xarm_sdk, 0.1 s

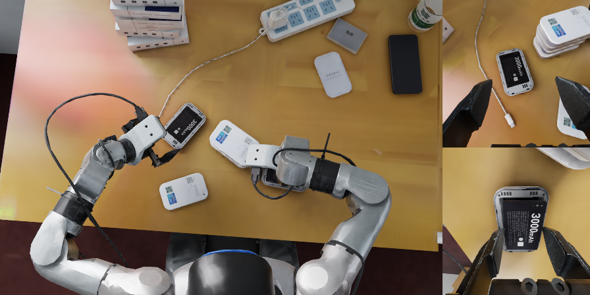R 227 -134 32, -13 -2 -99, 96 -25 -12, 48. L 313 128 89, 36 -64 -68, -86 -50 1, 77. Camera 131 14 1115, 14 0 -99, -4 -100 0
right.set_servo_cartesian([226.9, -134.5, 31.8, -173.0, 3.1, 76.0])
right.set_gripper_position(496)
left.set_servo_cartesian([312.5, 128.1, 88.7, 179.0, -47.4, -59.1])
left.set_gripper_position(795)

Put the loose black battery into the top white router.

right.set_servo_cartesian([225.7, -134.0, 36.7, -177.6, 4.1, 76.2])
right.set_gripper_position(356)
left.set_servo_cartesian([312.5, 128.0, 88.7, 178.9, -47.3, -59.0])
left.set_gripper_position(804)
